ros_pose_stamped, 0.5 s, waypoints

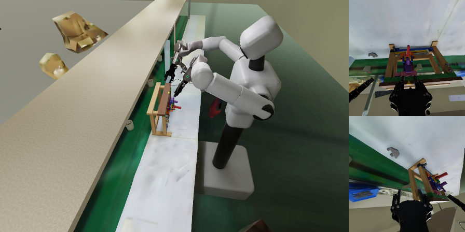R 518 -278 203, 32 47 -82, -71 69 11, 59. L 426 -84 229, 50 5 -87, -3 100 4, 32. Camera 303 798 906, 10 -70 -71, -99 -15 0
right_pose: {position: {x: 0.5175, y: -0.2780, z: 0.2027}, orientation: {x: -0.358, y: 0.885, z: 0.164, w: 0.250}}
right_gripper: {position: 0.0589}
left_pose: {position: {x: 0.4255, y: -0.0843, z: 0.2295}, orientation: {x: -0.009, y: 0.966, z: 0.022, w: 0.258}}
left_gripper: {position: 0.0320}

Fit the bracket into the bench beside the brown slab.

right_pose: {position: {x: 0.5251, y: -0.3428, z: 0.0583}, orientation: {x: -0.513, y: 0.848, z: 0.052, w: 0.119}}
right_gripper: {position: 0.0603}
left_pose: {position: {x: 0.4270, y: -0.0844, z: 0.2316}, orientation: {x: -0.007, y: 0.965, z: 0.024, w: 0.263}}
left_gripper: {position: 0.0313}
